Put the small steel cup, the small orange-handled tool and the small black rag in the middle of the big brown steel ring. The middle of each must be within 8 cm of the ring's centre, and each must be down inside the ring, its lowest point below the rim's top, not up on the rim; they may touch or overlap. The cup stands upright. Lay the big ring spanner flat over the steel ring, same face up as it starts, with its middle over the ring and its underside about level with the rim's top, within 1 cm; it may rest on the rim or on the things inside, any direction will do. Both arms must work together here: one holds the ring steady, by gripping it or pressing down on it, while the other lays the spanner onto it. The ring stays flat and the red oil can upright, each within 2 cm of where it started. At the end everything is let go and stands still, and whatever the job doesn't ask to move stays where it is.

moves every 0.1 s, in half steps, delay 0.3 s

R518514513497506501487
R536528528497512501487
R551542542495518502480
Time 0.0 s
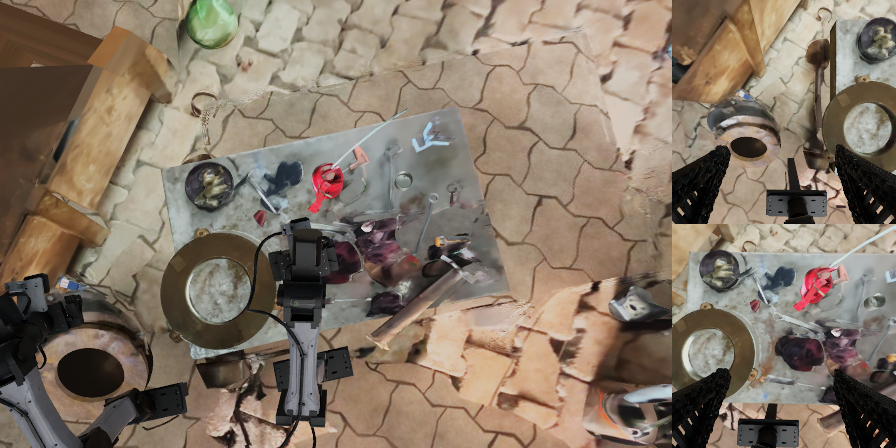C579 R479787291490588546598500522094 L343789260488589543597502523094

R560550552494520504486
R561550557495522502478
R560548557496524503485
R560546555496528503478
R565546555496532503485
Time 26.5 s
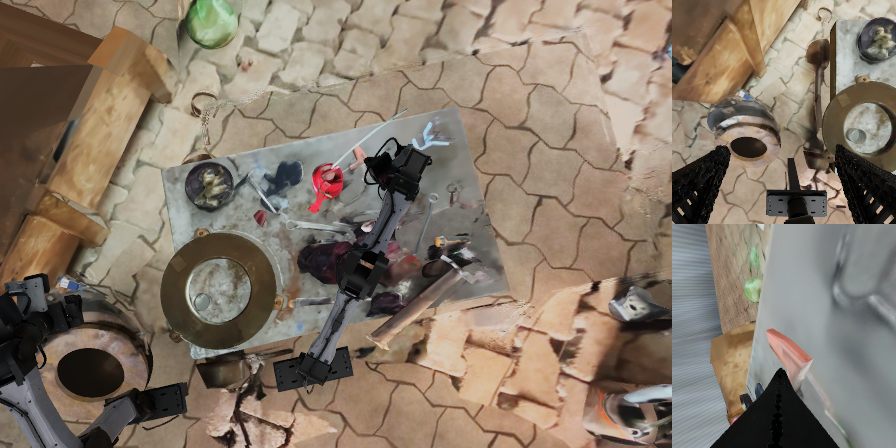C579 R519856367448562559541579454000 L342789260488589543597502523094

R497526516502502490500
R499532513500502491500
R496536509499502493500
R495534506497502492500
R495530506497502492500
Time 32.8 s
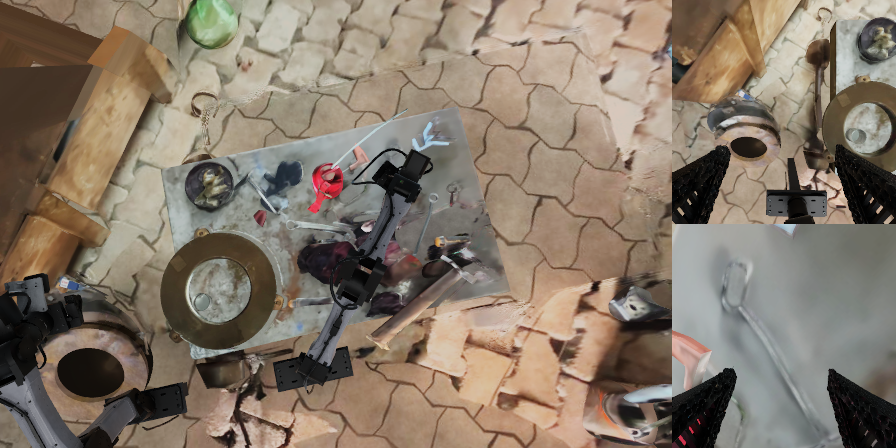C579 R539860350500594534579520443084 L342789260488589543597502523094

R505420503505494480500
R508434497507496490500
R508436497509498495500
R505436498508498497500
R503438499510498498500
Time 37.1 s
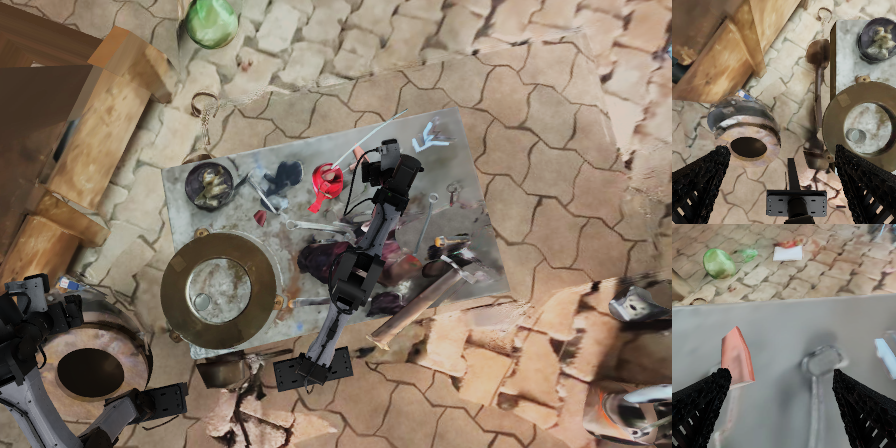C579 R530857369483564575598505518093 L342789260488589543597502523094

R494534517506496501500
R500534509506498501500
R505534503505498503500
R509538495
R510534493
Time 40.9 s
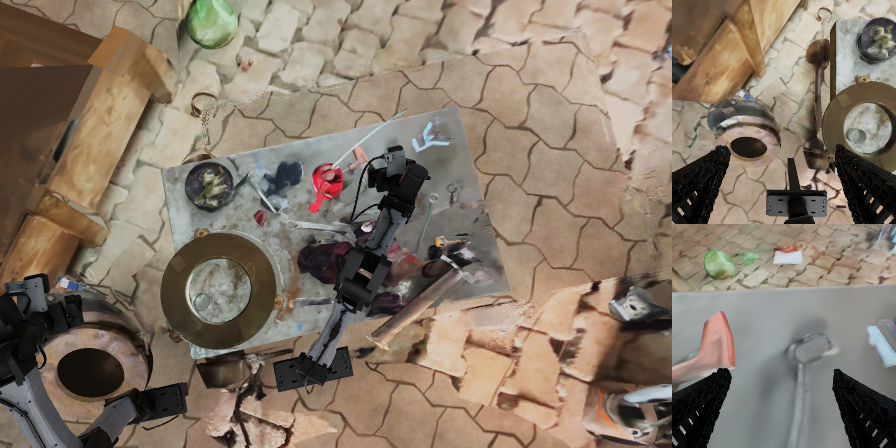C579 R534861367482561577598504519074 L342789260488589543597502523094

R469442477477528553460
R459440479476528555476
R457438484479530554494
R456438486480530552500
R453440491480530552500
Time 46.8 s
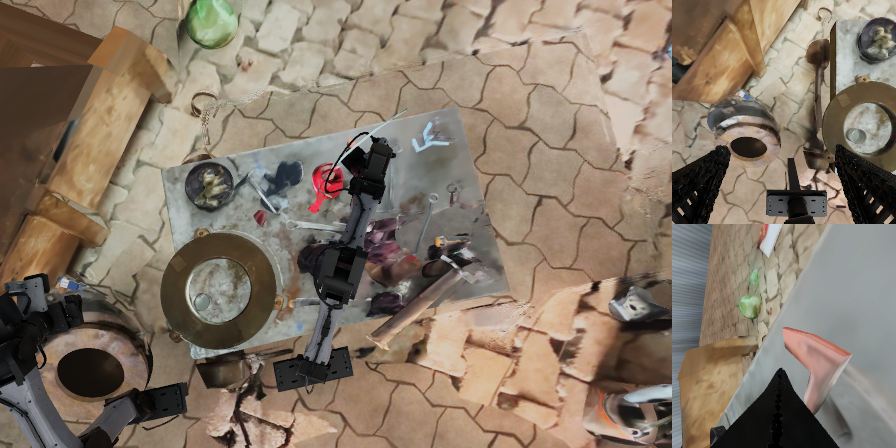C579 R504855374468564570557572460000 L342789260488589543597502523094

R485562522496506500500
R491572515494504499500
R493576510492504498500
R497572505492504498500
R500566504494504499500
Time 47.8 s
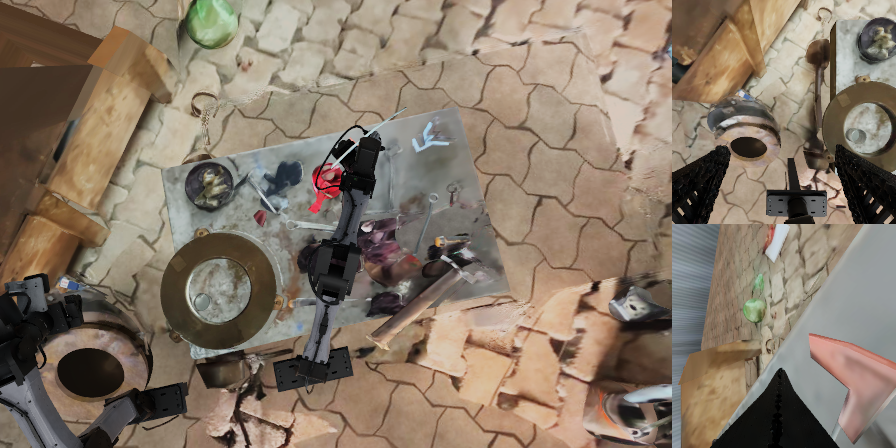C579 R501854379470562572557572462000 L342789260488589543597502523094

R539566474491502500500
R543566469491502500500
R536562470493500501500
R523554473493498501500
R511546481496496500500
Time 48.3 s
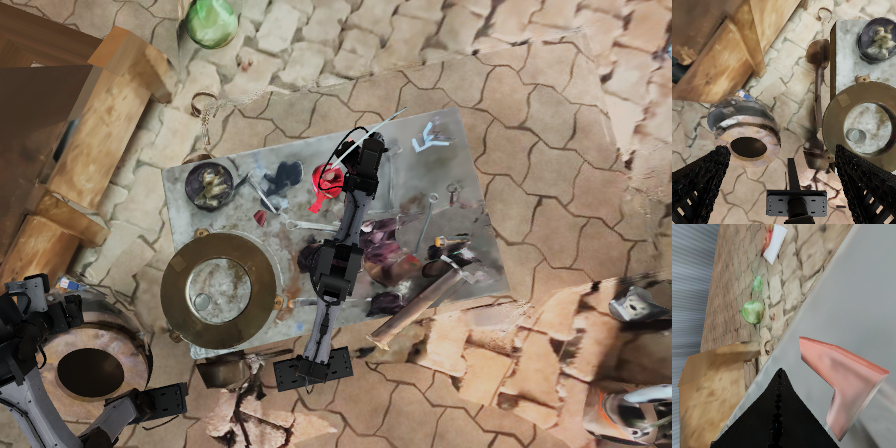C579 R505855377472563572557572459000 L342789260488589543597502523094

R508540484497494501500
R508540482497494501500
R514538480497496501500
R519538478
R514534480
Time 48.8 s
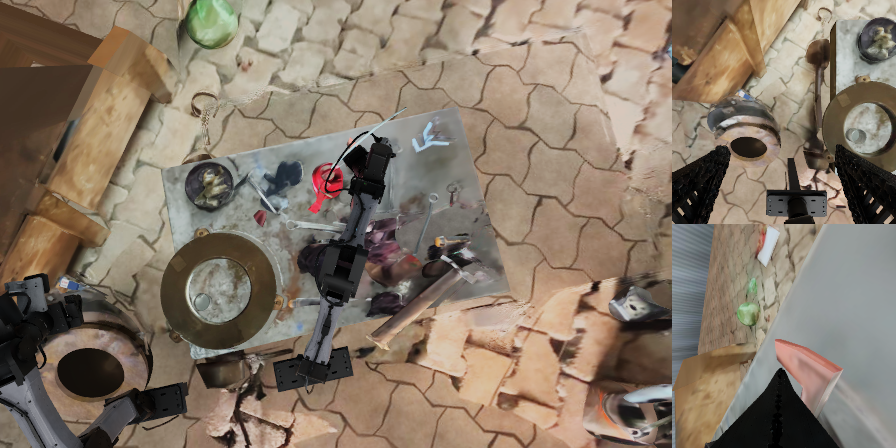C579 R509858375472564572557571458000 L342789260488589543597502523094

R509530486
R502526490
R501526489
R500526491
R500526491
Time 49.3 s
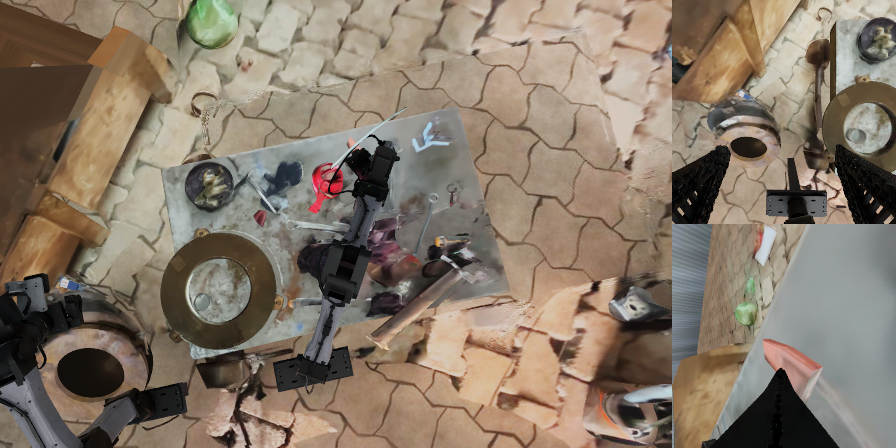C579 R511859373472565571556571457000 L342789260488589543597502523094

R501524489
R501524489
R500524491495498502500
R500524491493500501500
R500524491493502501500
R500524491492502503500
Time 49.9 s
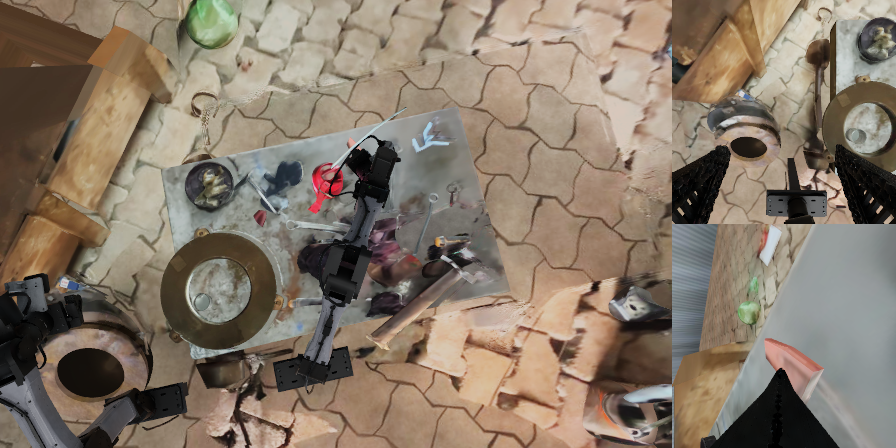C579 R511859374471563572557572461000 L342789260488589543597502523094

R500522491492502503500
R500522491492502503500
R500522491492502503500
R502520492492502503500
R502520492492502503500
R502520492493502501500
R501518494493502501500
R501518494495502502500
R501518494
R501516494
R501516494
R501516494
R500516496
R500516496
R500514496
R500514496
R500514496
R500514496
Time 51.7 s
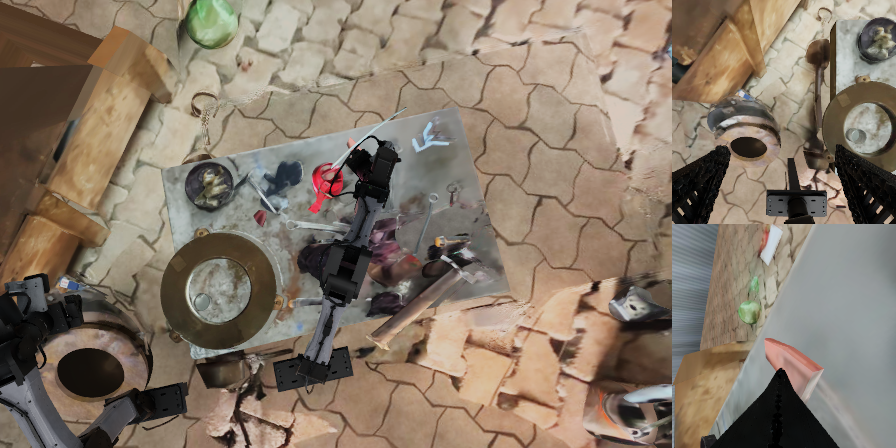C579 R511859374470562572557572461000 L342789260488589543597502523094

R500514496
R500514496
R500514496
R500514496
R500514496
R498496495
R497478496
R487472500
R479468508
R466470515
R460470523
R461472526
R455472530504496495500
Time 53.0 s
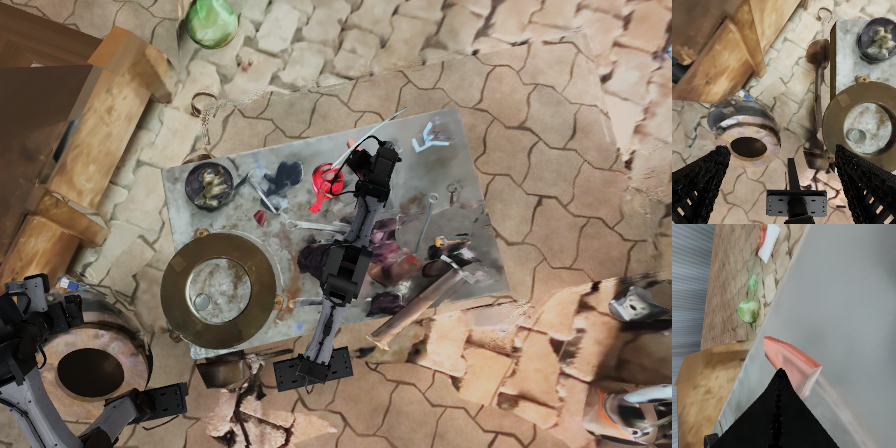C579 R511859373470564571555572458000 L342789260488589543597502523094

R451474530506496496500
R451476530507496494500
R454476527507496494500
R453478529509494495500
R453480529508494497500
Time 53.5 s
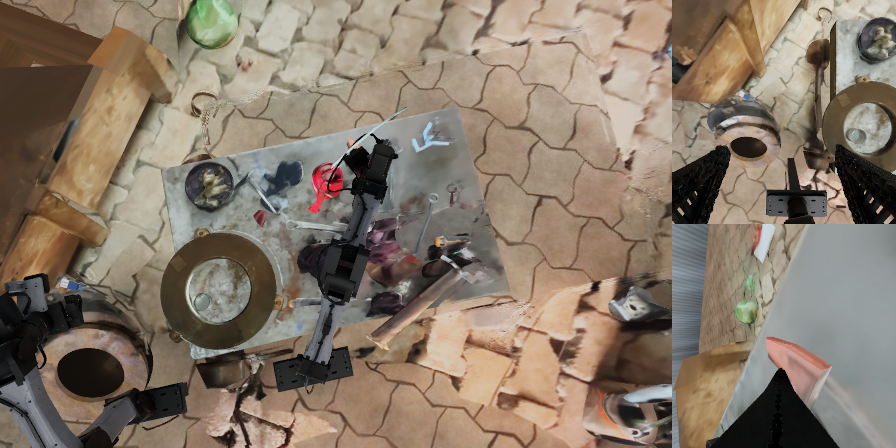C579 R509859374471566570555571456000 L342789260488589543597502523094

R451480530508494497500
R454480527508494497500
R458480524508494497500
R475474521509498495500
R487460523511500494500
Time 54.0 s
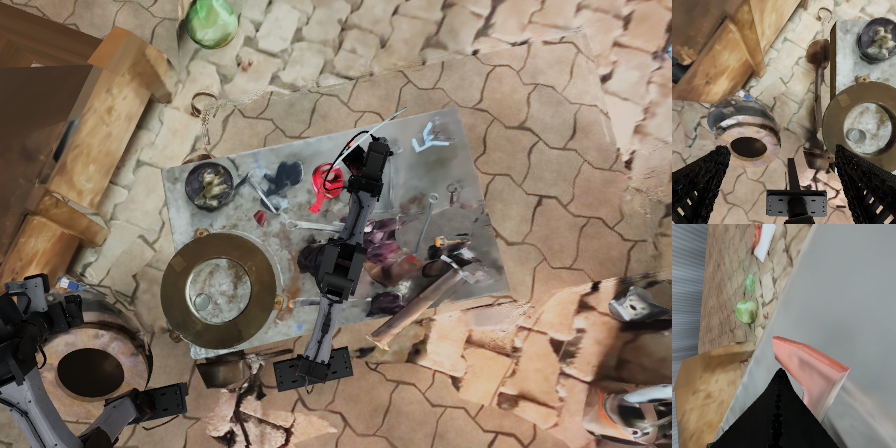C579 R504860376470566569555571456000 L342789260488589543597502523094

R487460523511500494500
R487460523511498494500
R490462522511498494500
R490462522511498494500
R492462518512498497500
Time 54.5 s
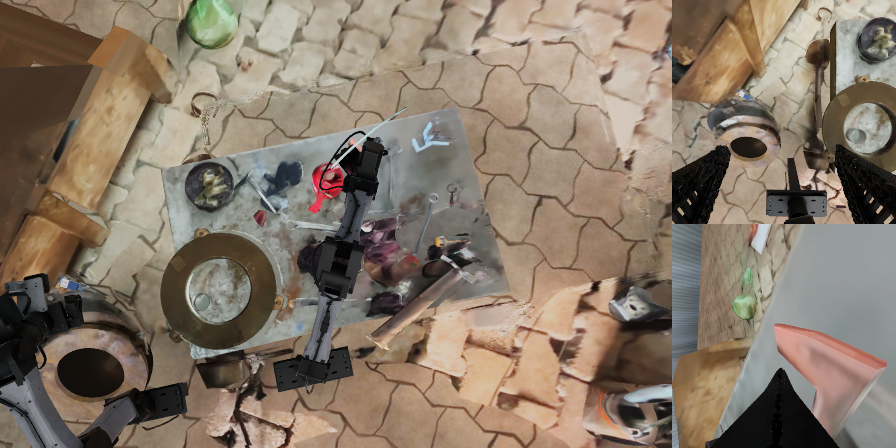C579 R503862376469567567555570455000 L342789260488589543597502523094

R494464517512498499500
R500464515512498499500
R502466514512498499500
R505466513512498499500
R505466513512500499500
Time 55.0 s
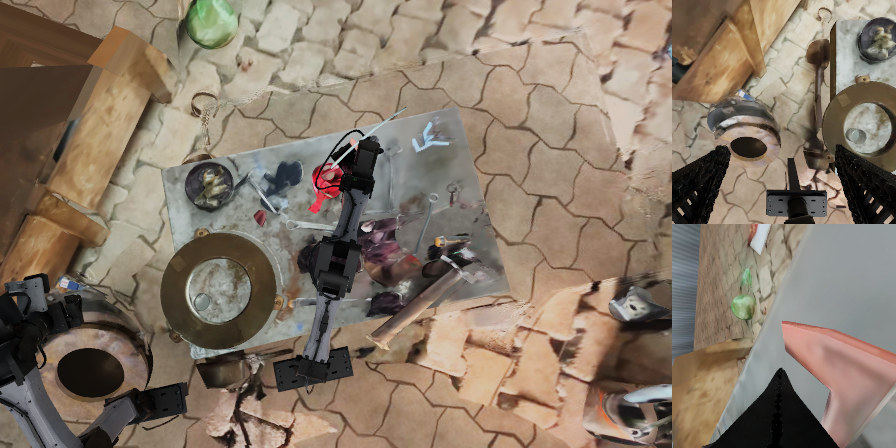C579 R501862376471568567556569454000 L342789260488589543597502523094

R505468513512500499500
R506470511509500500500
R505472509507498499500
R504476506
R500480504
R498486499
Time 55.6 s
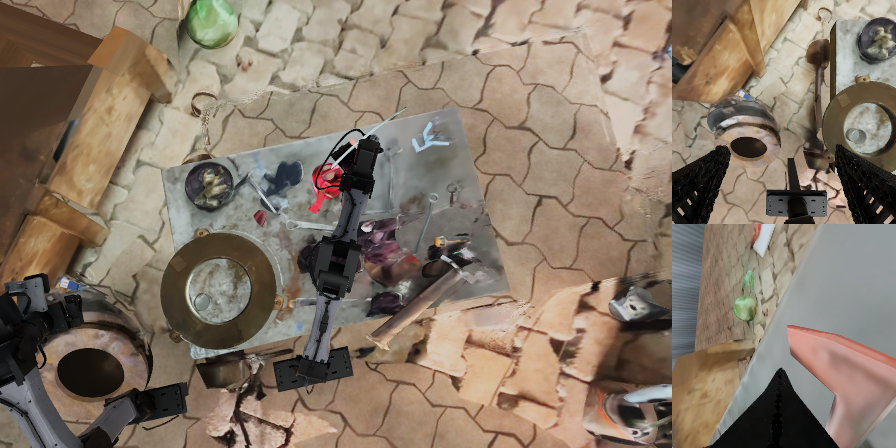C579 R501861377471567569557570456000 L342789260488589543597502523094

R498488499
R498488499
R496488500
R496490500
R498492499
R498496499
hold
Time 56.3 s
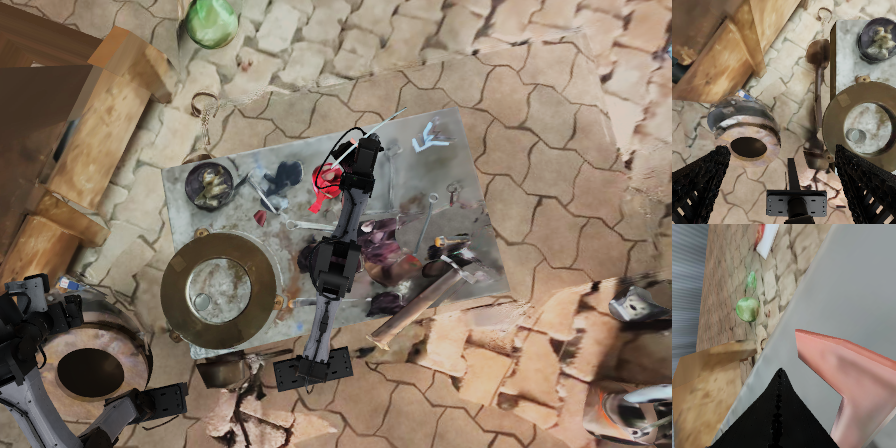C579 R501859378471565570557571457000 L342789260488589543597502523094

R499504497
R501504498
R501504498
R499504497
R499504497
R501504498
R501504498
R499504497
R501512498
R502520496
R502522496
R502526496
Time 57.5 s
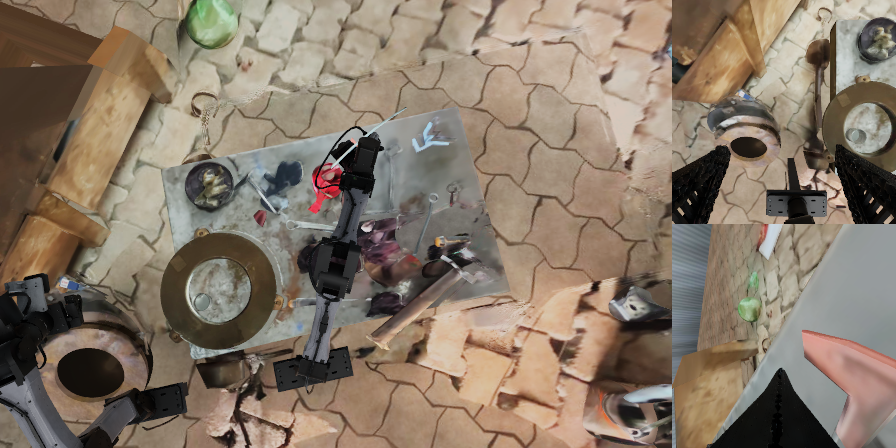C579 R501858379471565570557571459000 L342789260488589543597502523094

R504532495
R504536495
R504542495
R505550494
R505550494
R504552491
R505552489
R505554489495502502500
R505554489495502502500
R505552489495502502500
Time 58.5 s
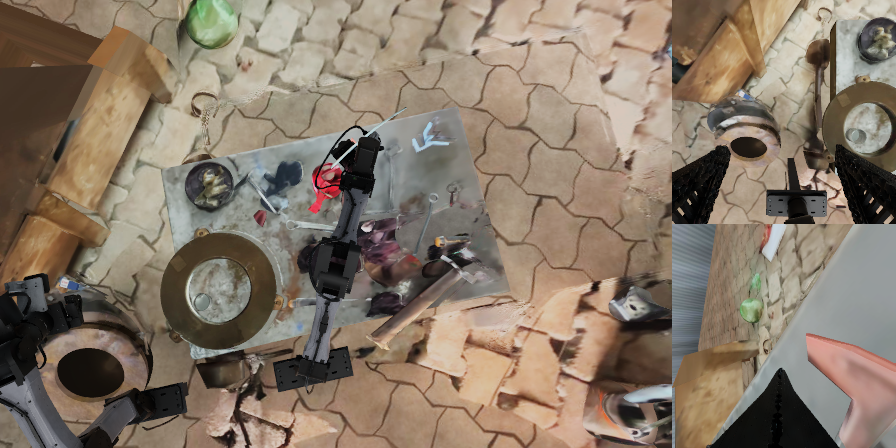C579 R501857379471564571558571460000 L342789260488589543597502523094

R504548491495502502500
R505540494495502502500
R504536495495502502500
R503532493495502502500
R501524494
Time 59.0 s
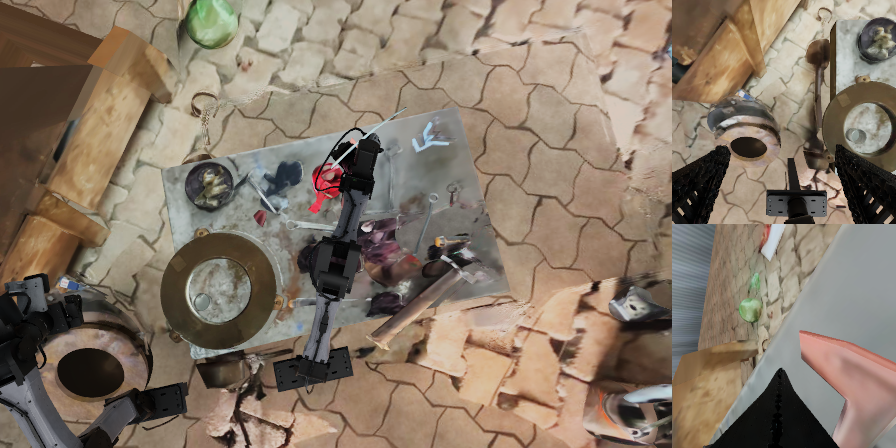C579 R501859379471563572558571460000 L342789260488589543597502523094

R500510496
R498512495
R498510495
R498510495
R498510495
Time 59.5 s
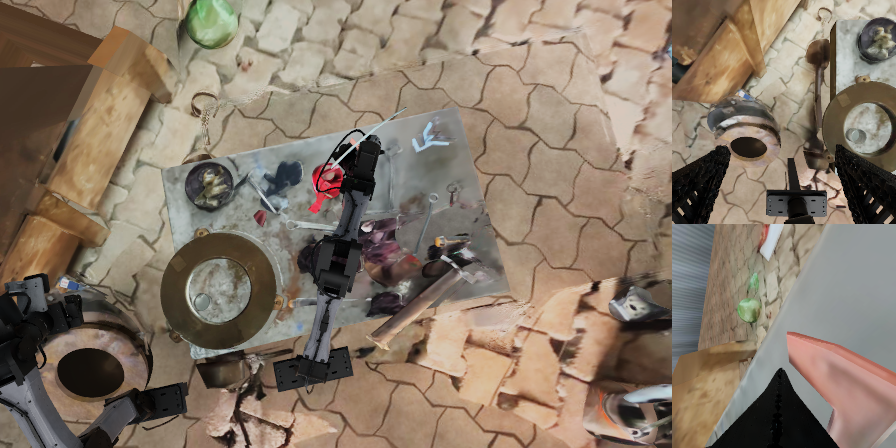C579 R501862379471563572557572460000 L342789260488589543597502523094

R498510495
R498510495
R498510495
R498510495
R498510495
R503512493
R510512489
R516512485
R523512480
R532512475494502499500
R540512470492502498500
R547512465490502498500
R553510463491504496500
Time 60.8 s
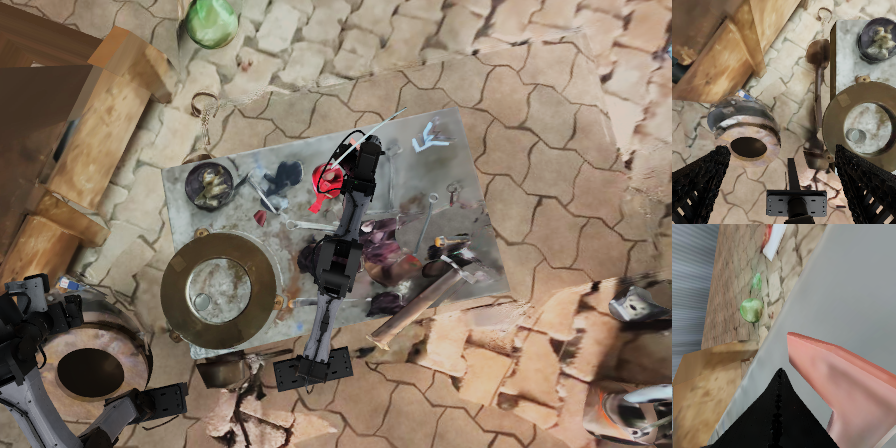C579 R502862379469561573557573462000 L342789260488589543597502523094

R556510460489504495500
R557510458489504495500
R557510458487504494500
R558512456487506494500
R557512454486506493500
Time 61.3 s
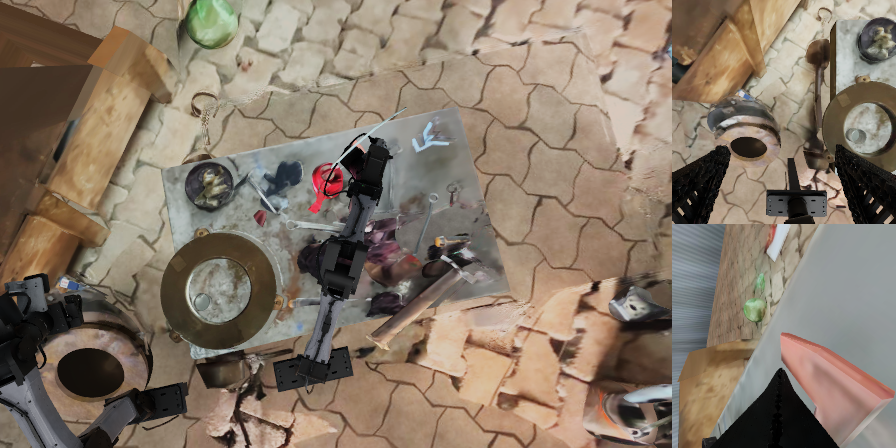C579 R506862377467559574556575465000 L342789260488589543597502523094

R557510454486506493500
R557512454486506493500
R557512454486506493500
R555512453486506493500
R555512453486506493500
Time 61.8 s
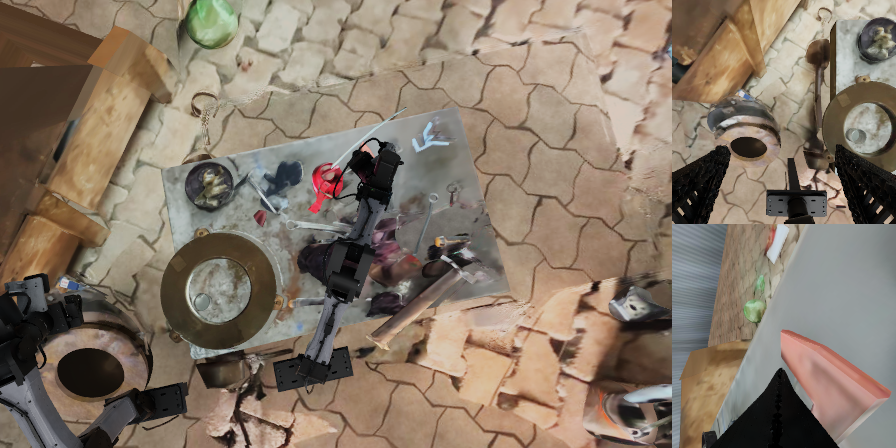C579 R512862374466558574555576466000 L342789260488589543597502523094

R546514458486506493500
R544514459486506493500
R541514460486504493500
R542514458486504493500
R538512461486506493500
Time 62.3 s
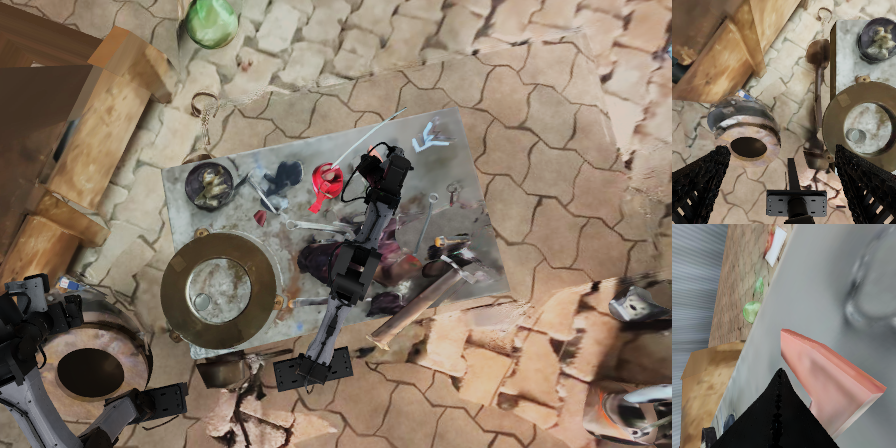C579 R518862371467558574555576466000 L342789260488589543597502523094

R538514461483506494500
R538514461483506494500
R540512461485506495500
R541514460485506495500
R537512462485506495500
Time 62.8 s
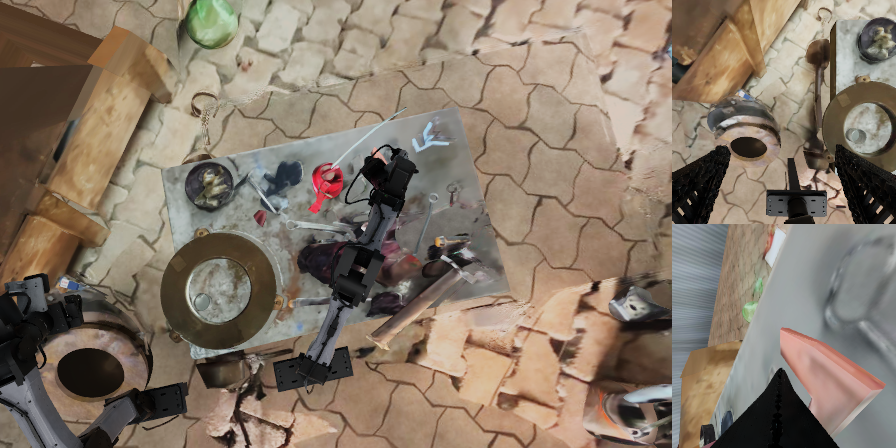C579 R520862369467558574556576466000 L342789260488589543597502523094

R534514465483506494500
R528512469485506495500
R525512470485506495500
R525512470485506495500
R525512470485506495500
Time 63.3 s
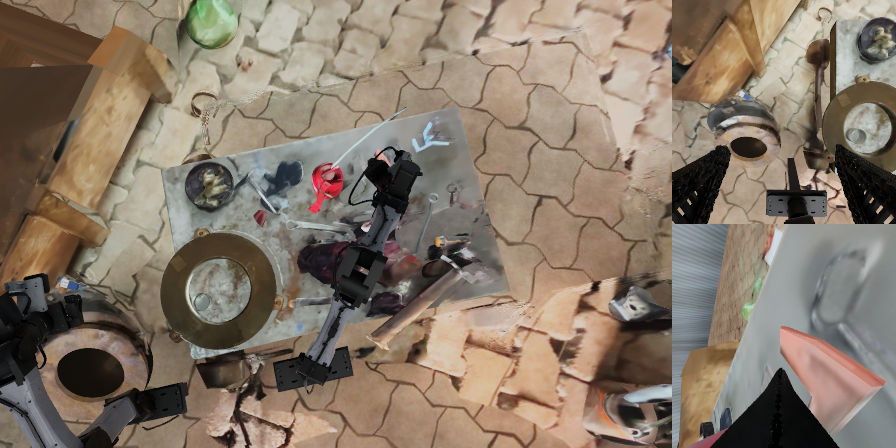C579 R522862368466558574556576466000 L342789260488589543597502523094

R523512473485506495500
R519512474485506495500
R515510478486506496500
R511510481487506499500
R511512481487506499500
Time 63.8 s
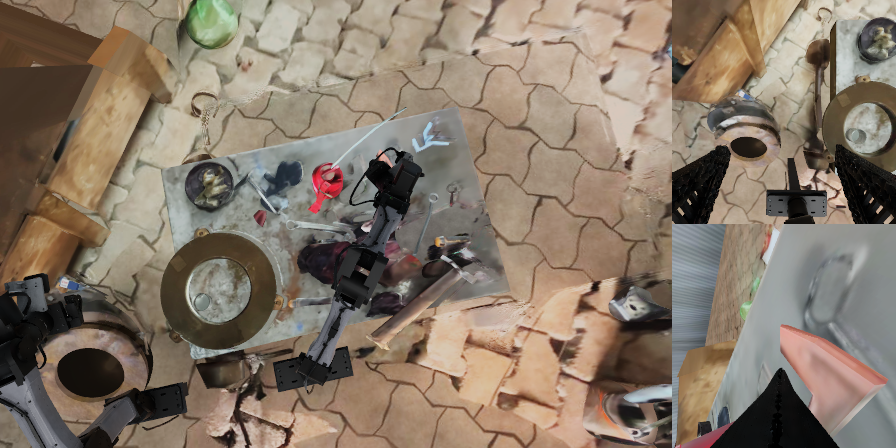C579 R524862366467559574557574465000 L342789260488589543597502523094

R510510483487506499500
R508510484489506499500
R506510487491504500500
R505510489492504498500
R502510490494504499500
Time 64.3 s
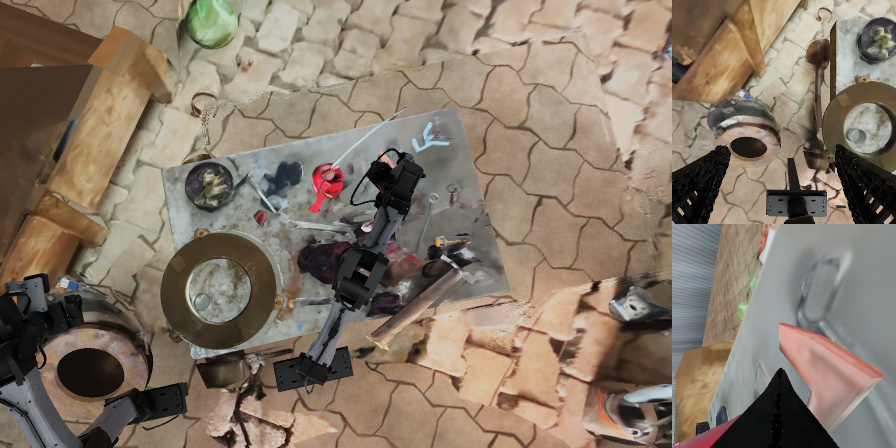C579 R525862365469561573557573463000 L342789260488589543597502523094

R502510492494502499500
R501510494
R501510494
R501510494
R500510496
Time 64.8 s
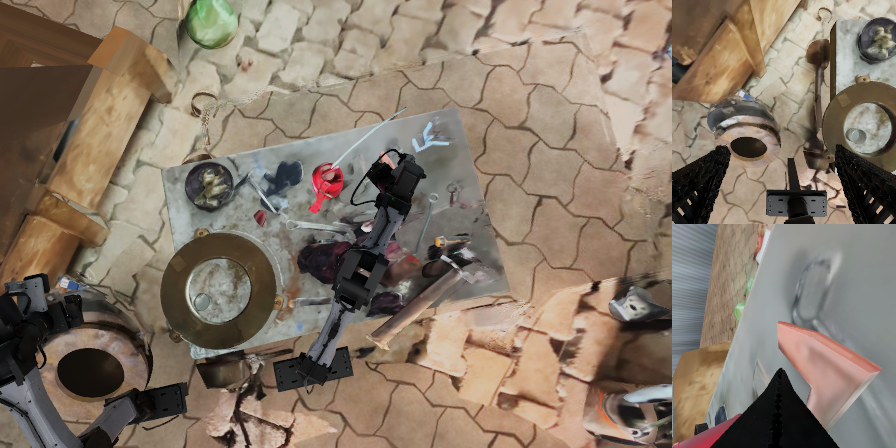C579 R525862365470562572557572462000 L342789260488589543597502523094

R500510496
R500508496
R500508496
R500508496
R499510497
R499510497
R499508497
R496486498
R493464501
R503442499
R508420502
R512418508504496486500
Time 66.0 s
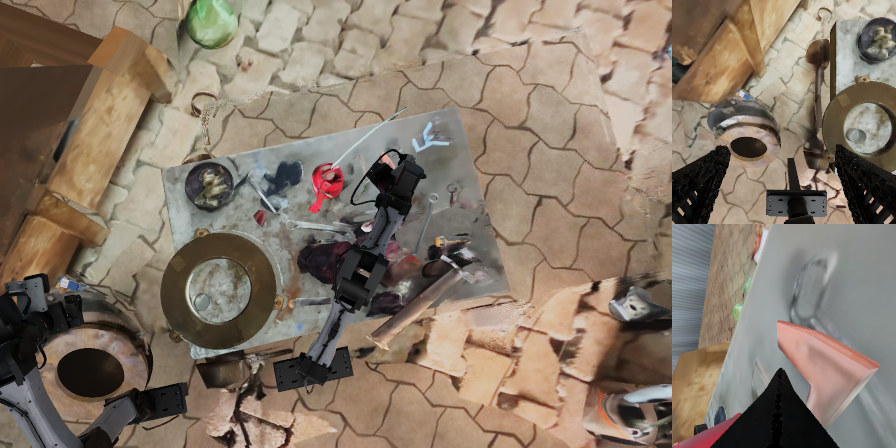C579 R526862364471564571557571460000 L342789260488589543597502523094

R512414517506490468500
R510412527509486451522
R507410536511482443522
R506410543510480441535
R500416547508478440521
